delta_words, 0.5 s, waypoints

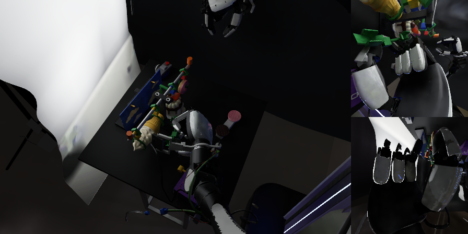R 148 632 734, -11 82 -56, 98 1 -19, 24, tips 36 96 70, 38 47 75, 22 74 7, 37 72 -7, 50 71 -23. L 9 752 409, -34 90 29, 25 -22 94, 13, tips 25 -90 76, 25 -49 77, 19 -76 9, 34 -74 0, 49 -77 -18. Camera 832, 0 84 54, 100 0 0

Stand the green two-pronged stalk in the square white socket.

R right 0 open 6t500500500i500500500 L right 11 down 17 away 34 tipaway 1 cw 9 tipleft 12 close 13t500500500l500500500
